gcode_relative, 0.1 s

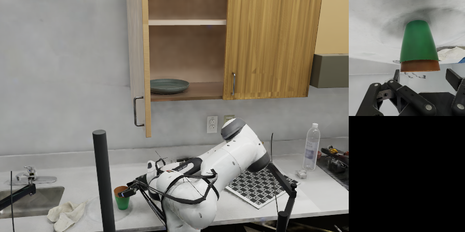R 510 97 101, 56 68 -47, -77 64 1, 88. Camera -786 341 907, 88 -35 -32, -36 -93 0

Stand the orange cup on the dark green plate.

G4 P0
